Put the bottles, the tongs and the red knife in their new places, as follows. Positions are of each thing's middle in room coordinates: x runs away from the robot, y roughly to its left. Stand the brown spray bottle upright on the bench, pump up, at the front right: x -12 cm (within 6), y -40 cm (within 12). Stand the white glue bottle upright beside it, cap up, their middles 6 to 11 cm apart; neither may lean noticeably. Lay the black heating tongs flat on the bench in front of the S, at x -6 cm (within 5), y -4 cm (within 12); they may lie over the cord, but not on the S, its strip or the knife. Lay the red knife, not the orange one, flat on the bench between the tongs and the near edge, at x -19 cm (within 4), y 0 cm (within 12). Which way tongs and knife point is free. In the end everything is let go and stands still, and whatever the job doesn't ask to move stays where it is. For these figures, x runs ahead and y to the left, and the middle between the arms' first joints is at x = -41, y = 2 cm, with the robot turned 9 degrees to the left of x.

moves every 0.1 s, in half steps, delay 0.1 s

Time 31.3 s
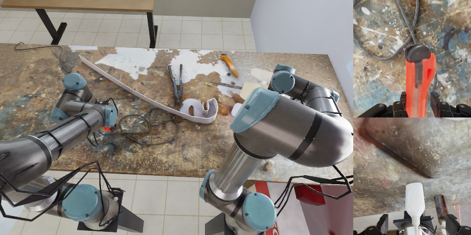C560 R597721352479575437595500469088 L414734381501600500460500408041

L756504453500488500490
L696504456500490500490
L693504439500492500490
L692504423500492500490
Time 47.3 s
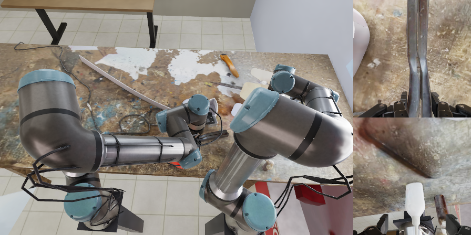C560 R597721352479575437595500469088 L524735357499600500522500402040

L500542500
L500538500
L498532500
L498526500
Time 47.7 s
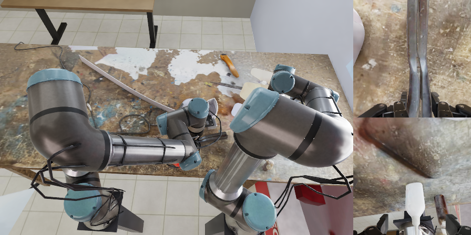C560 R597721352479575437595500469088 L524740357499600500522500402040

L498522500
L498514500500500502540
L498510500500500502540
L498504500500500502540
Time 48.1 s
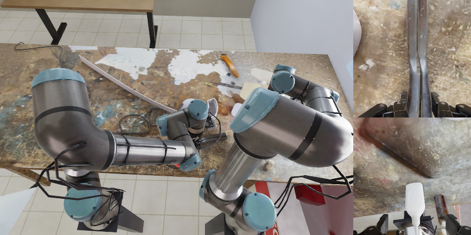C560 R597721352479575437595500469088 L524742357499600500522500402040

L500500500500500502540
L500488500500500500531
L500476500500500500516
L500464502
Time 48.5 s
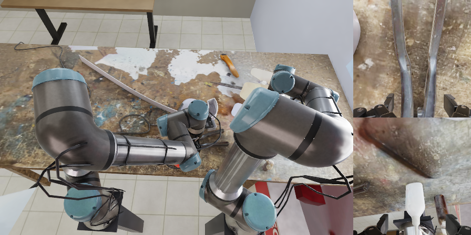C560 R597721352479575437595500469088 L524743356499600500522500402079

L500456502
L500452502
L500450502
L502448500
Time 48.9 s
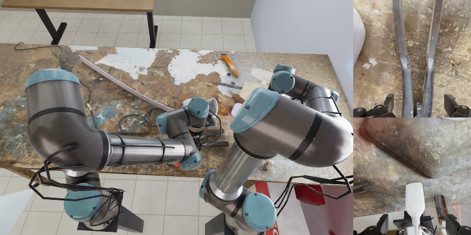C560 R597721352479575437595500469088 L524738356499600500522500402080

L502460500
L502460500500500500508
L500460502500500500508
L500456502500500500508
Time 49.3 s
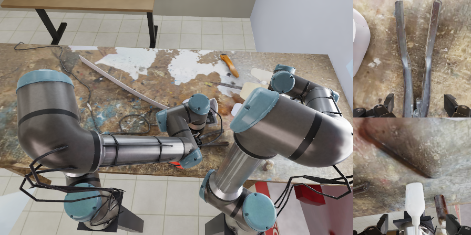C560 R597721352479575437595500469088 L524733356499600500522500402080

L500458502500500500508
L500468502
L500480502
L500488500
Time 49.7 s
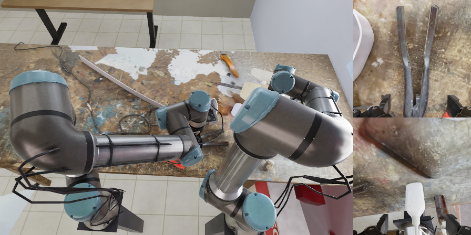C560 R597721352479575437595500469088 L524728356499600500521500402088

L500494500
hold
hold
hold
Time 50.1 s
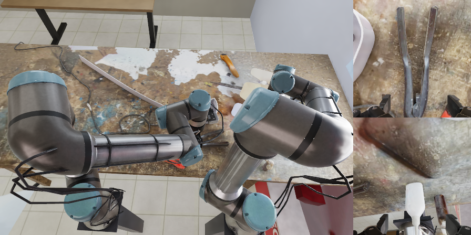C560 R597721352479575437595500469088 L524727356499600500521500402088

hold
hold
hold
hold
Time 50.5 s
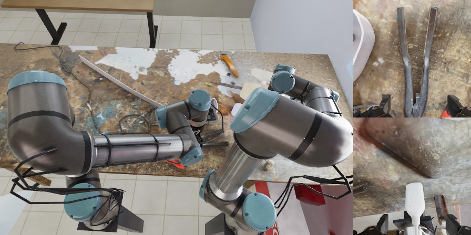C560 R597721352479575437595500469088 L524727356499600500521500402088

hold
hold
hold
hold
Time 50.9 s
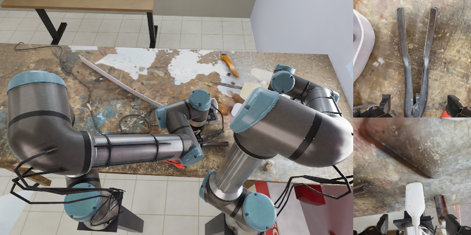C560 R597721352479575437595500469088 L524727356499600500521500402088

hold
hold
hold
hold
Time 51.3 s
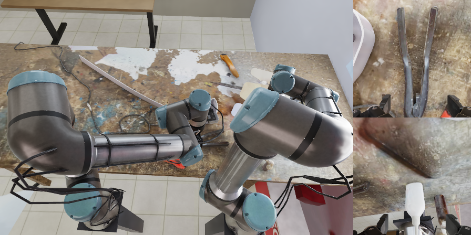C560 R597721352479575437595500469088 L524727356499600500521500402088

done
